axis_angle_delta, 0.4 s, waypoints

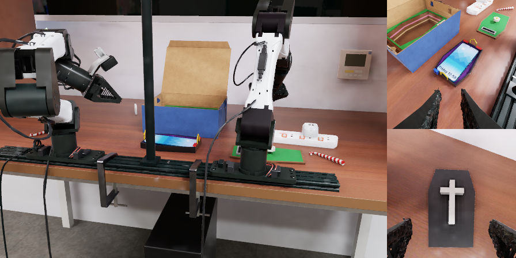R 543 -264 81, 66 25 -70, 40 -91 5, 84. L 114 145 157, 49 -69 -53, -82 -57 -1, 21. Camera -749 -257 367, 93 19 -31, 20 -98 1

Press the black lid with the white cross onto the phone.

right position: -0.5 -0.4 -2.0; rotation: 0.71 0.70 -0.04 2.2; gripper: 8.3
left position: 0.0 -0.1 0.0; rotation: -0.37 -0.66 -0.65 0.5; gripper: 2.2
